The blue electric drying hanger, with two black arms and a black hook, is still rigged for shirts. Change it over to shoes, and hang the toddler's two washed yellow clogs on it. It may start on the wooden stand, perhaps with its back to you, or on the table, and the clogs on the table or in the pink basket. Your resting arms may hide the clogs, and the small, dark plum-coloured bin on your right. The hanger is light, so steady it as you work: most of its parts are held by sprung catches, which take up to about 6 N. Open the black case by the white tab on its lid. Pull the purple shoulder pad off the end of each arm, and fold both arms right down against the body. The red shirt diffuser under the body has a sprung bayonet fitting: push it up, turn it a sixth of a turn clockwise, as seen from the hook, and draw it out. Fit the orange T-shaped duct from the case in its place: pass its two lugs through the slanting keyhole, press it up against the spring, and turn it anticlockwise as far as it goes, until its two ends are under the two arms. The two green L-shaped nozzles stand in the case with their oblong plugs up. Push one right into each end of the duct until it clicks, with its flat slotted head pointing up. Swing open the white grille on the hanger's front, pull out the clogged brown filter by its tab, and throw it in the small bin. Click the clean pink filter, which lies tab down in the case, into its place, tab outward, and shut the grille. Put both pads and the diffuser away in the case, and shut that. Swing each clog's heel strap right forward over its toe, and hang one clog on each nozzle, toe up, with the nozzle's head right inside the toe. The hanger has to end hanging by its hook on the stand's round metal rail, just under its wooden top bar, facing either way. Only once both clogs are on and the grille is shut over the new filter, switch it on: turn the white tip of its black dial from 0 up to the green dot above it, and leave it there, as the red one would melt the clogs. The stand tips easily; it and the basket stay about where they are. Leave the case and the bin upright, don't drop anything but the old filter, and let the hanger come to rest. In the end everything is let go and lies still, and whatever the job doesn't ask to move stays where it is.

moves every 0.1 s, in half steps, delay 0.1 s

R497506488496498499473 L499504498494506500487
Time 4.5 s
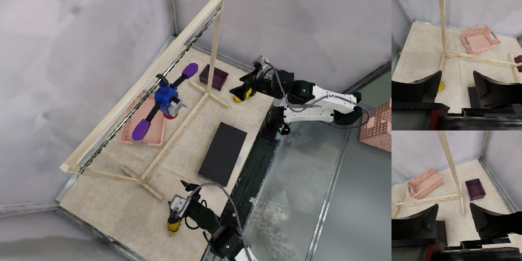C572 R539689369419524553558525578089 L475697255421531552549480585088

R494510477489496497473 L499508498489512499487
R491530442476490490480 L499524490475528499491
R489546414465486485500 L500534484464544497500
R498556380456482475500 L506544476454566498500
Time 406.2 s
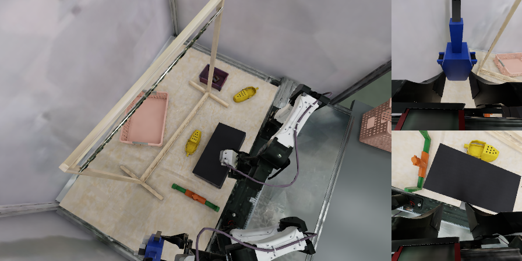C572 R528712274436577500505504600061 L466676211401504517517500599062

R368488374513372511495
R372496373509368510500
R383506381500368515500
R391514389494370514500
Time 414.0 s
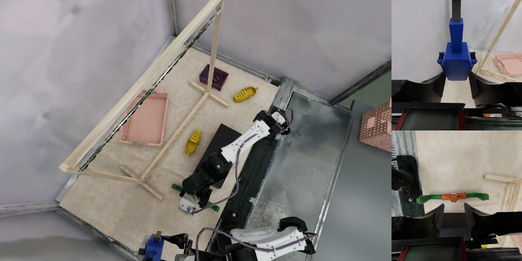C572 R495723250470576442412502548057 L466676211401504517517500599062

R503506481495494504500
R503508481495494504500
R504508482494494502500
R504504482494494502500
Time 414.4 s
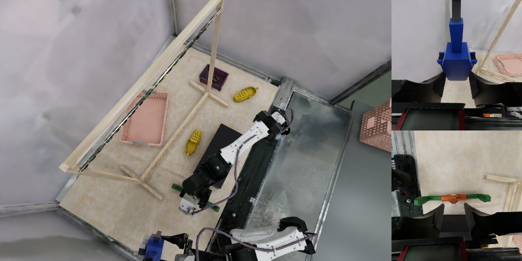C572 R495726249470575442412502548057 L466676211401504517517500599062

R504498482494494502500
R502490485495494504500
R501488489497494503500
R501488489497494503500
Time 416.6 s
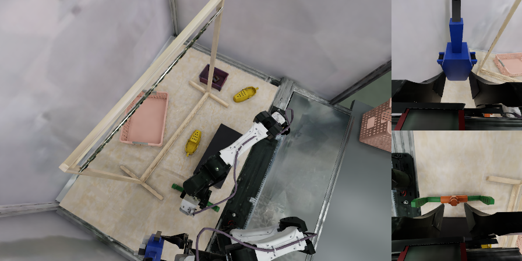C572 R495730248470575441411502546057 L466676211401504517517500599062

R499520490497496505500
R499518490
R499514490
R500516492
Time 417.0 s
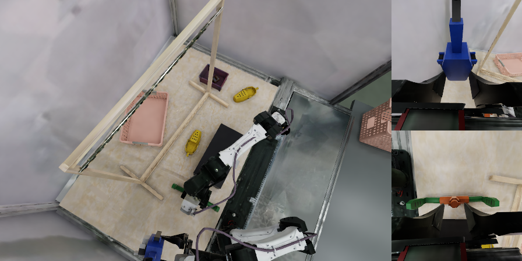C572 R495732248469574440411501546057 L466676211401504517517500599062

R504522493
R505520495
R505516495
R505512495
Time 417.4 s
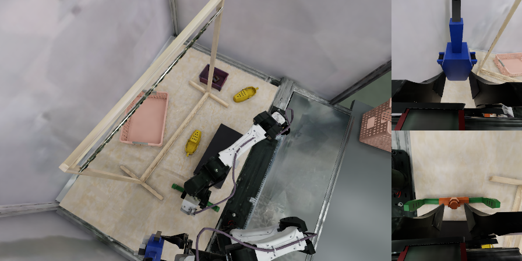C572 R494734248469574440411500546057 L466676211401504517517500599062

R505510495
R505504495
R505500495498498501500
R505500495
R505500495
R505502495
R505502495
R505500495
R505502495
R505502495
R505502495
R505502495
R505502495
R505502496
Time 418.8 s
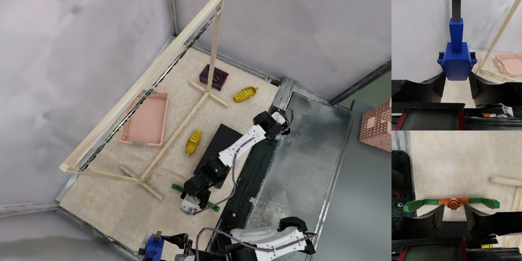C572 R494734247469573439411500546057 L466676211401504517517500599062

R505502496
R505500496
R503496497
R502496499
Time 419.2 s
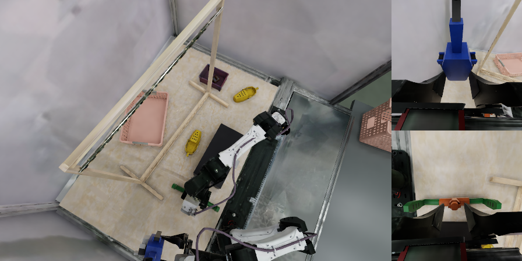C572 R495734247469573439411500545057 L466676211401504517517500599062

R502498499
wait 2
R502498499
hold
R502496499
R502496499
R502496499
R502496499500500500460
R500496500500500500460
R500494500500500500460
R500494500500500500467
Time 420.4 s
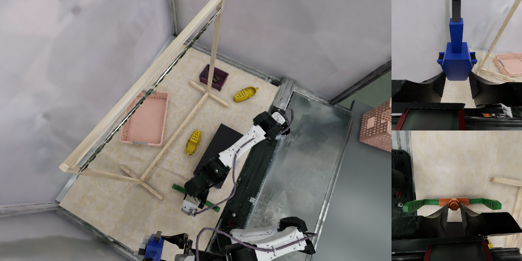C572 R495735247469573439411501545034 L466676211401504517517500599062

R500494500500500500467
R500494500500500500467
R500494500
R500494500
R500494500
R500494500
R500496500
R500494500
R500496500
R500494500
R500494500
R500496500
R500496500
R500496500
R500496500
R499482502
R497470503
R499438504499502502490
R497406505
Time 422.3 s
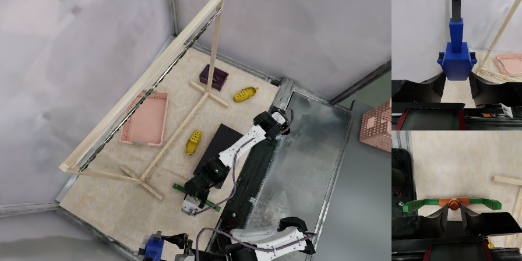C572 R496733248471574440411502545034 L466676211401504517517500599062

R500378508495500505490
R503352512496500507490
R522350519498502507490
R540358524500502506490
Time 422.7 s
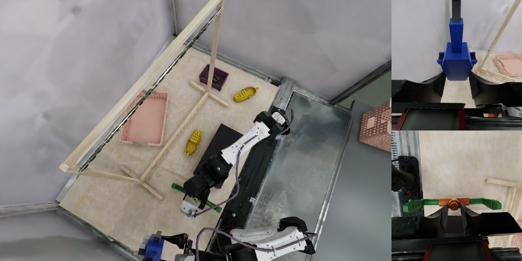C572 R495721247470574439411501545034 L466676211401504517517500599062

R567388548505502505490
R584400564508502506490
R589406590506502513490
R586412611504504515490
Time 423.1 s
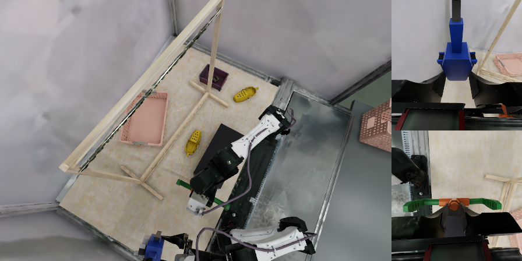C572 R506708254472576442410501544034 L466676211401504517517500599062

R581434638502500514490
R576450651501496512490
R562472668500494508490
R554482668497490505490
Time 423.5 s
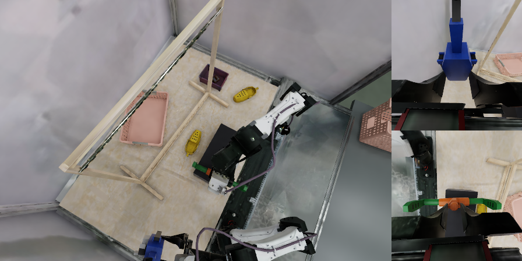C572 R521702275471577443410498544034 L466676211401504517517500599062

R546486645493484504490
R543490619490480501490
R536492579488480501490
R532494549488482501490
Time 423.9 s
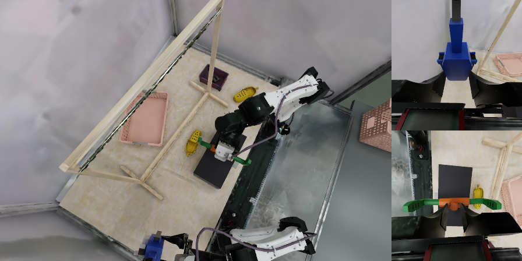C572 R525700296471576442410499543034 L466676211401504517517500599062

R528496519492484500490
R522494506492488500490
R516492500494492502490
R513492501494496502490
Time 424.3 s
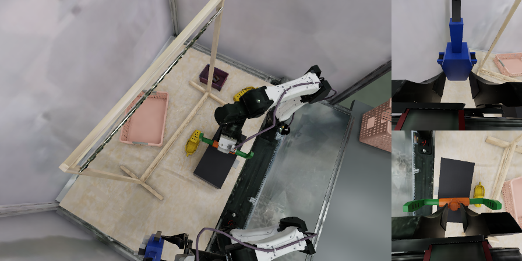C572 R527700300476574438407500537034 L466676211401504517517500599062

R507490502
R504488501
R504488501
R502488501
R502488501
R502488501
R502488501
R502488501
R502488501
R502488501
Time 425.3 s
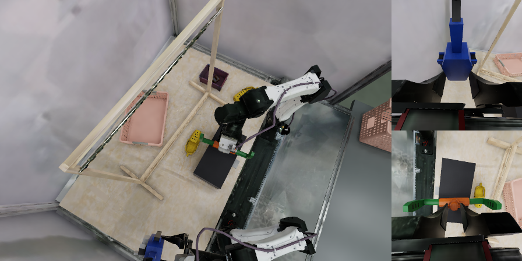C572 R527700300476574437407501536034 L466676211401504517517500599062

R502488501
R502490501
R502490499
R500492500
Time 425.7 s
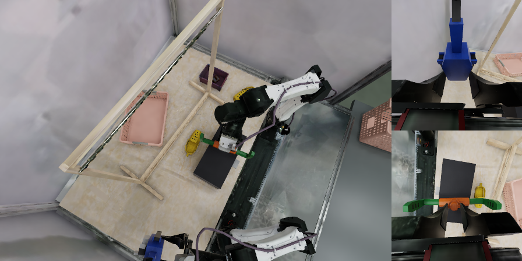C572 R528700300476573436407501536034 L466676211401504517517500599062

R500494500
R500494500
R500494500
R498494501
R500494500
R500494500
R498494501
R498494501
R498494501
R498496501
R500506500501502504490
R500518500
R498528501
R496538501
R491540498
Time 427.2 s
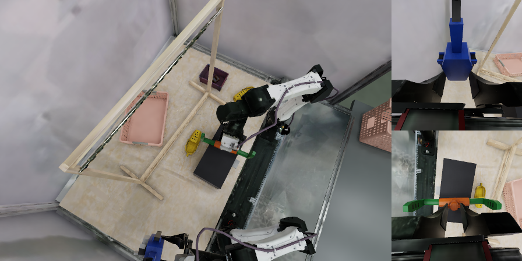C572 R529701300476573436407501536034 L466676211401504517517500599062

R489534499
R489526499
R489522499
R491520498
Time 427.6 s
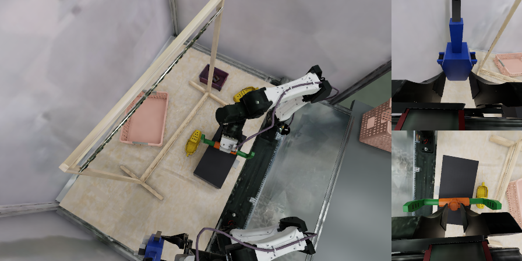C572 R529705300476573436407501536034 L466676211401504517517500599062

R491520498
R494520500
R494518500
R494516500
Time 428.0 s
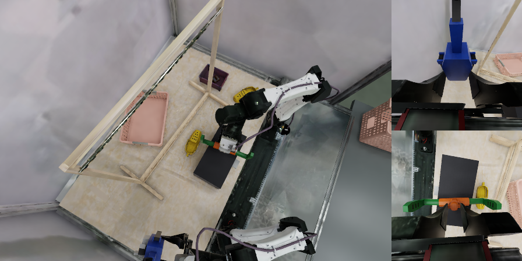C572 R529706300476573436407501536034 L466676211401504517517500599062

R494514500
R494512500
R496512499
R496512499
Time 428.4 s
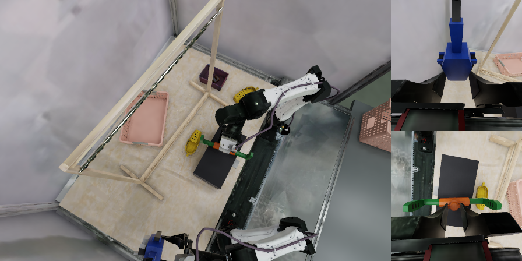C572 R528706300476573436407500536034 L466676211401504517517500599062

R496512499
R496512499
R496512499
R496512501502502501523
R496510501502502499523
R496506501502502501522
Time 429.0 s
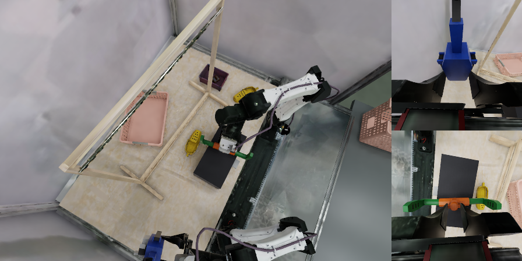C572 R528707300475573436407500536044 L466676211401504517517500599062

R499508502
R501508502
R501512504
R503512503503502495500
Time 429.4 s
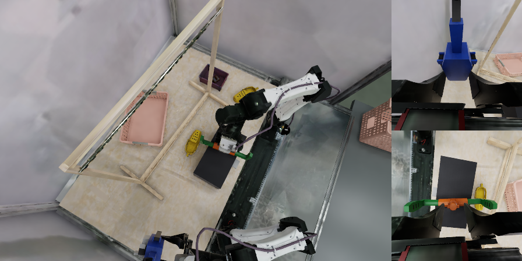C572 R527706300474572435407498536056 L466676211401504517517500599062

R501512504
R501510504
R503510503
R502510501
R502510501
R502510501
R502510501
R502510501
R503510503
R501510504
R501510504
R503510503
R503510503
R503510503
R503510503
R502496508 L508498508501502498490
R501484512505502496500 L515494517
R507456517502502499500 L530498535503506489490
R512432522497502503500 L545498552506508484490
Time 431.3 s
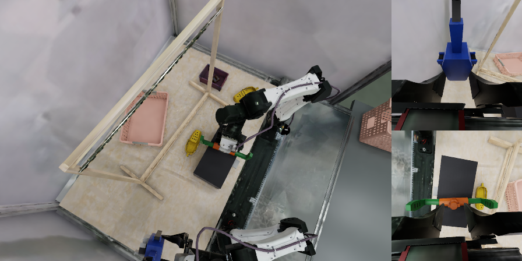C572 R528705300475572436407499536056 L467677212402505518518500598062

R523450531487508506500 L559500557505508480490
R537472538479514508500 L568510550502506477490
R552488538469520515500 L561520535498500476490
R555494533460524519500 L551526521492496477490
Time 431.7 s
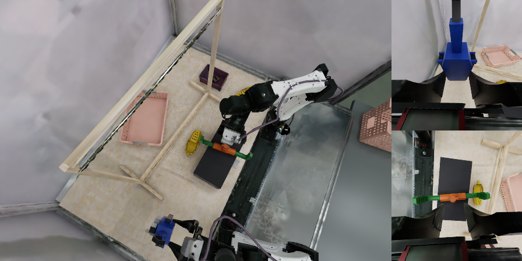C572 R531700305469569434409499542056 L475676226406511532532497595062

R543490528453528525500 L535518513489492484490
R533486524450530530500 L525508510490488492490
R531486523451530532500 L516490522494488502490
R531490523453528532500 L512478538500490506490
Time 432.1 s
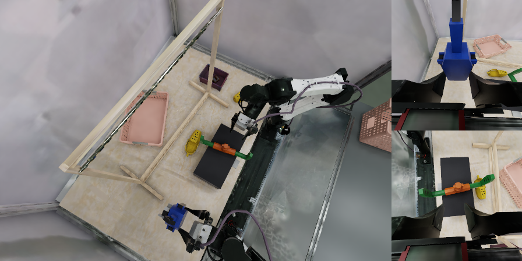C572 R542702313449549430419499559056 L484679236411519542543500590062

R529492521458526530500 L517470555505492509490
R526498520462522527500 L521462569509492512490
R521502515471518522500 L534454580516492512490
R516506514476514517500 L545450589522496511490
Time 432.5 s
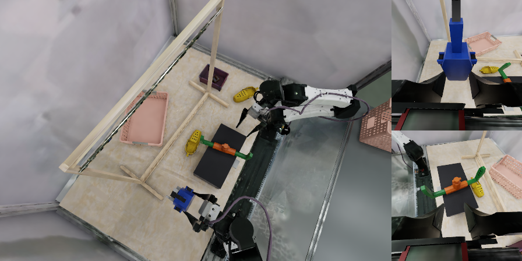C572 R548703318432528433430500571056 L491677252416517551552503585062

R508502508483508513500 L555454587523496508490
R504506505488506508500 L560458583522500506490
R498504501493502504500 L570462581519502503490
L575466583516506500490
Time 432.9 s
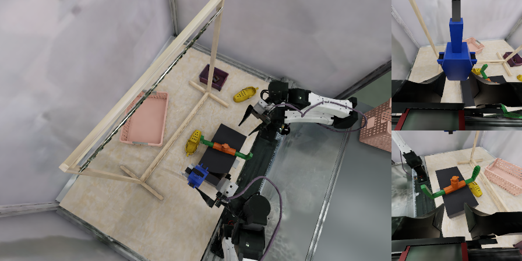C572 R550704319427520434433501574056 L503673269420510560560500580062

R494498500 L581472586512512499490
R494500502 L587480590508516498490
R494502502 L587490590501520498490
R494502502 L587488590501522496490
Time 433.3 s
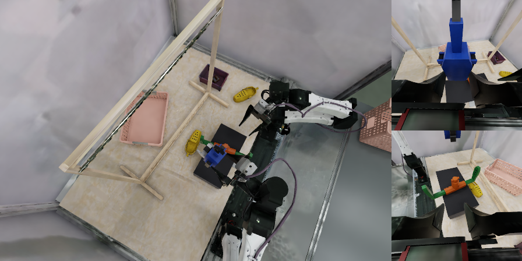C572 R550703319427519434433501574056 L518672286428509569569498572062

R494502502 L575500583499520496490
R494502502 L569514577497522497490
R494502502 L550544553494518500490
R494502502 L534564534492512500490
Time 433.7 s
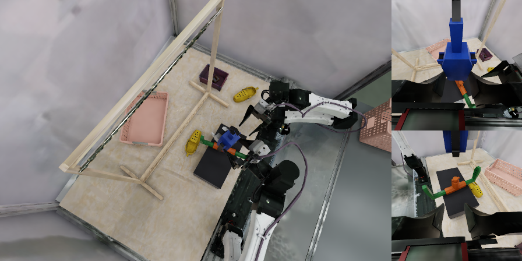C572 R550703319427519434433501574056 L529674299436511576576498565062

R494502502 L519568516494508500490
R494502502 L509576504492504502490
R494502502 L504564499492502502490
R496504501 L501548498
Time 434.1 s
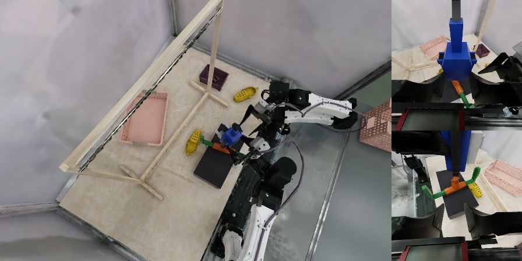C572 R549703319427519434433501574056 L531682301438512577578498563062

R496502501 L501528498
R498502501 L501520496
L500520494
R499504502 L500522494494500502490
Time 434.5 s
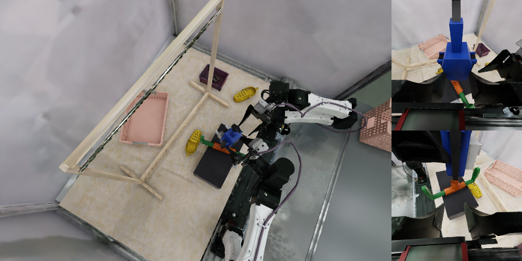C572 R549703319427518434433500574056 L531683302438511578578497562062

R499502502 L498518492493498504490
R499500502 L495514489493498504490
L495516489493498504490
L495516489493498504490
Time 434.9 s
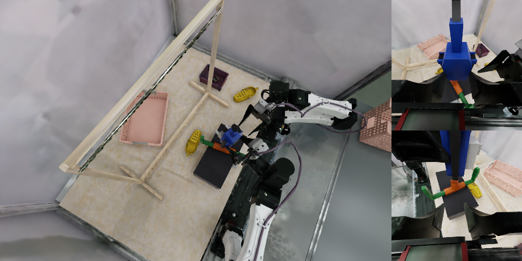C572 R549703319427518434433501574056 L531683302438511578578496562062

L495516489493498504490
L495516489493498504490
L495516489493498504490
L495516489493498504490
L495512491493498504490
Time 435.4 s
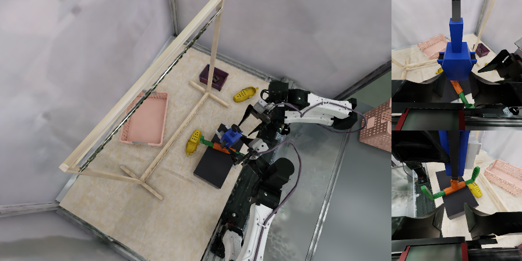C572 R549704319427519434433502574056 L531684302438511578578497562062

L495506491495498504490
L496502493
L494500493
L495500495
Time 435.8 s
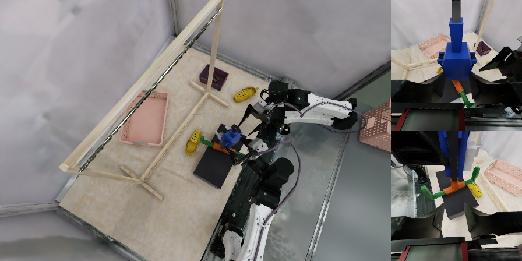C572 R549704319427519434433502574056 L531685301438512578578499562062

L495500495
L495500495
L495500495
L495500495
L495500495
L495500495
L496498495
L496498495
L497498497
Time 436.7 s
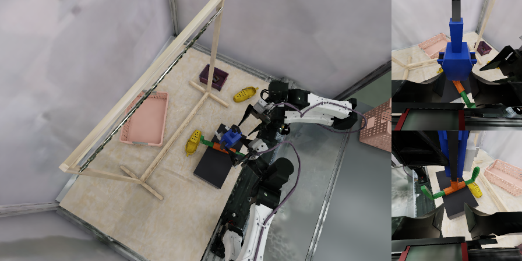C572 R549703319427518434433501574056 L531686301438513577578500563062

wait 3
L498504499
L497510497500498500490
L499522496
L499526498
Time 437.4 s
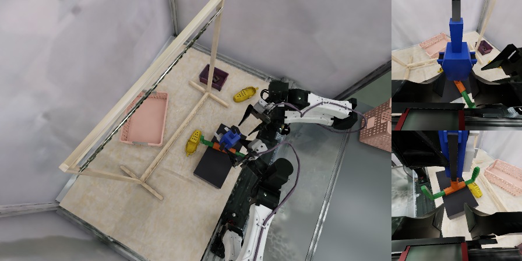C572 R549703319427519434433501574056 L530687300437513577577502563062

L502518499
L505512503506498498490
L505504505508498498490
L505506505510498497490
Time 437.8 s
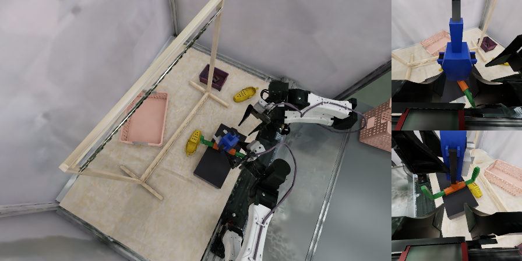C572 R549703319427519434433501574056 L530692299437514576577504564062

L505510505508498498490
L504510505506498498490
L506506507
L504502507
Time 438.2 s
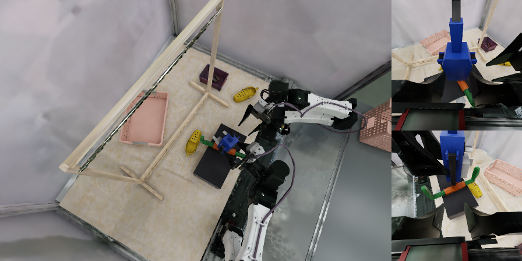C572 R549703319427519434433501574056 L530693299436513576577503564062

L506502507
L506502507
L506500507
L506496509
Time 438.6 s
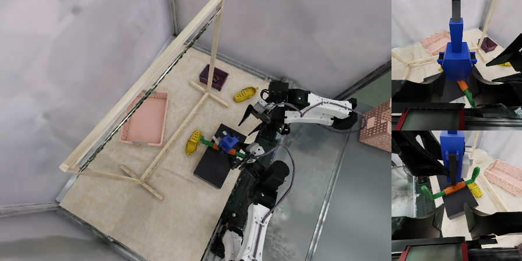C572 R549703319427519434433501574056 L530693299436513576576502564062

L505494509503502497490
L505494509
L506494509
L506494509
L505494509
L506494509
L506494509
L506494509
L506494509
L505494509
L505494509
L505494509
L506494509
L506494509
L506494509
L505494509
L506494509
L505494509
L506494509
L504494507
L507494511505502496490
L507492511505502496490
L508492512507502496490
L508494512505502496490
L508494512505502496490
L507496511
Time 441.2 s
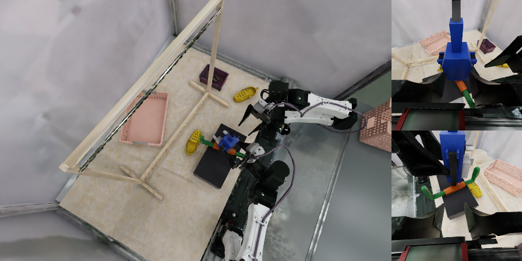C572 R549703319427519434433501574056 L530693299436512576576501564062

L505496509
L504494507
L504496507
L506496507
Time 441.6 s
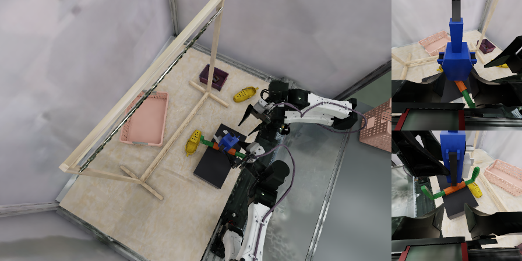C572 R549703319427519434433501574056 L530693300436512576577500564062

L506496507
L504496507
L504496507
L504496507
L506496507
L506496507
L506496507
L504496507
L504496505
L504496505
L504494505
L503494503
L504496505
L504498505
L504504505
L504512505
L503512503
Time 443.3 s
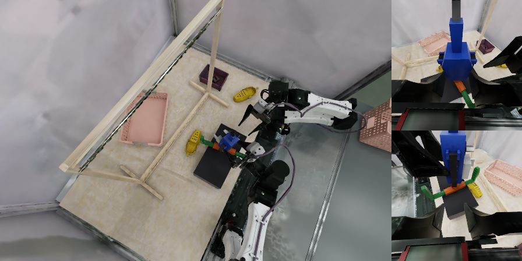C572 R549703319427519434433501574056 L531693300436511576577499564062

L502518501498504501490
L502526499
L500526500496504501490
L499528498495504504490
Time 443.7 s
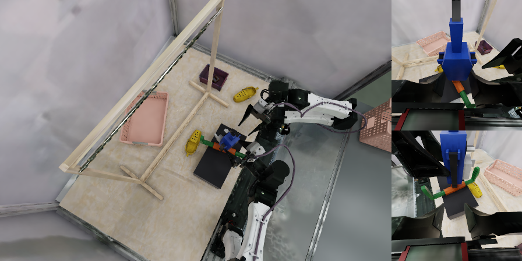C572 R549703319427519434433501574056 L531693301437511577577497564062

L499524498495504504490
L501522498495504504490
L499520498495502504490
L499520498495502504490
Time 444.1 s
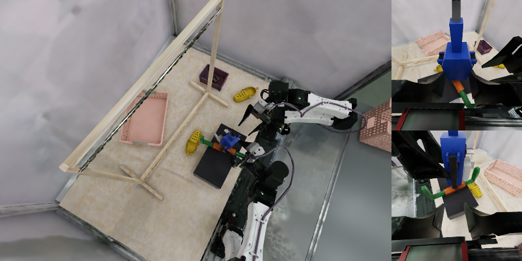C572 R549703319427519434433501574056 L531694301438510577578497563062

L499520498495502504490
L499520496493502504490
L499520496493502504490
L499522496493502504490
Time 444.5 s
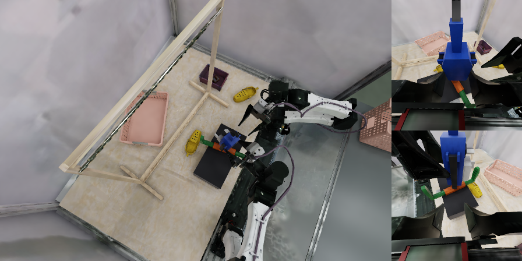C572 R549703319427519434433501574056 L531694301438510577578496563062

L499522496493502504490
L499522496493502504490
L499522496493502504490
L499522496493502504490
L499520496493502504490
L499520496493502504490
L499520496491502505490
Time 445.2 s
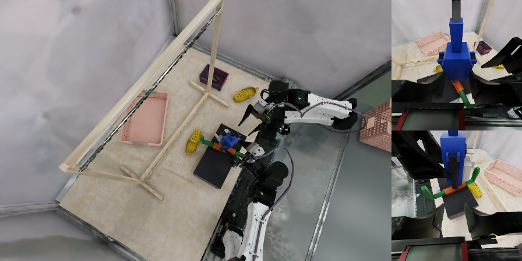C572 R549703319427519434433501574056 L531694301438509578578496563062

L499520496491502505490
L499520496490502503490
L499520496490502503490
L498514494492502502490
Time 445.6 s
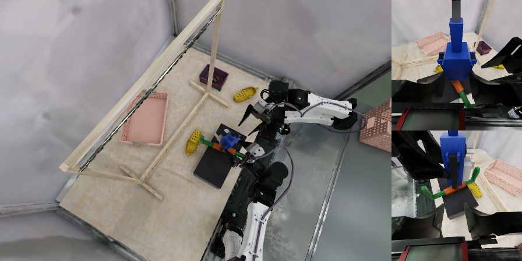C572 R549703319427519434433501574056 L531694301438509578578496563062

L497508490494502502490
L495502489496502501490
L494498487498502501490
L494496487
L494496487
L495496489
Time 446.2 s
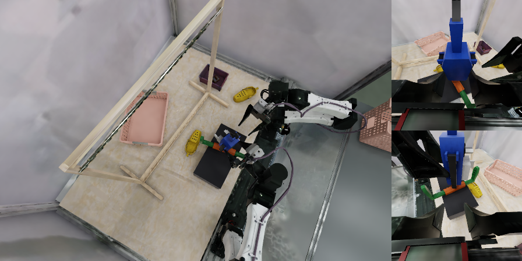C572 R549703319427519434433501574056 L531694300438509578578496562062

L495494491
L496496493
L496494495
L496494495
